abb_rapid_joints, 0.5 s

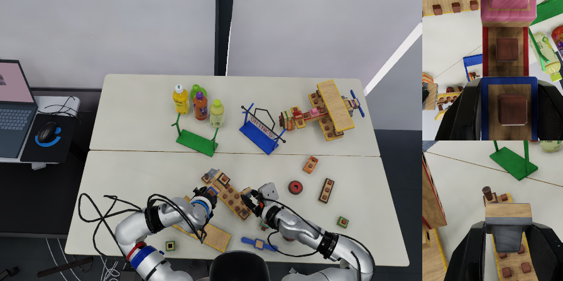R joints -45 -72 49 -37 95 13 -20, 285 -49 167, 65 63 -42, 57 -77 -28, 31. L joints -83 64 -46 -30 39 -62 -73, 279 69 201, 63 -24 -74, 60 75 27, 31. Camera 41 49 1048, 44 2 -90, 2 -100 -2
T_ROB_R: MoveAbsJ [-45.4,-72.4,48.9,-36.9,95.4,12.7,-19.7], vmax, fine, tool0;
T_ROB_R: g_MoveTo 30.8;
T_ROB_L: MoveAbsJ [-83.2,64.3,-46.4,-30.1,38.7,-62.3,-72.7], vmax, fine, tool0;
T_ROB_L: g_MoveTo 31.4;

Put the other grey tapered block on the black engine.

T_ROB_R: MoveAbsJ [-50.1,-68.8,48.2,-37.1,95.8,14.6,-13.7], vmax, fine, tool0;
T_ROB_R: g_MoveTo 16.1;
T_ROB_L: MoveAbsJ [-88.7,61.7,-55.3,-31.9,38.0,-64.4,-82.8], vmax, fine, tool0;
T_ROB_L: g_MoveTo 16.7;
